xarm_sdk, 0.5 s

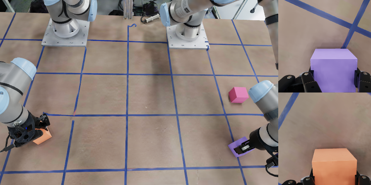R 641 -373 36, 0 0 -100, 56 -83 0, 53. L 715 488 36, -1 0 -100, 40 -92 0, 55. Camera 883 -2 795, -50 6 -86, 3 100 6
right.set_servo_cartesian([641.2, -372.6, 36.0, -179.9, 0.2, 34.3])
right.set_gripper_position(519)
left.set_servo_cartesian([715.1, 488.5, 35.6, -179.9, 0.3, 23.5])
left.set_gripper_position(546)

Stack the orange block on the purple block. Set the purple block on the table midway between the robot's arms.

right.set_servo_cartesian([634.5, -343.5, 90.6, -180.0, 0.1, 34.3])
right.set_gripper_position(124)
left.set_servo_cartesian([706.0, 459.8, 89.9, -179.9, 0.3, 23.5])
left.set_gripper_position(150)
